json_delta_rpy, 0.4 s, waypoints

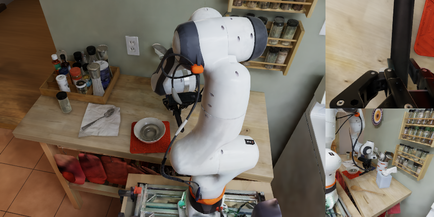R 419 115 61, 0 0 -100, -23 97 0, 28. Camera -449 115 964, 70 5 -71, 8 -100 0

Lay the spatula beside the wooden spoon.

{"arm": {"position": {"x": -69.3, "y": -68.3, "z": 107.7}, "rotation": {"roll": 1.8, "pitch": 3.6, "yaw": -4.6}, "grip": 0.00}}
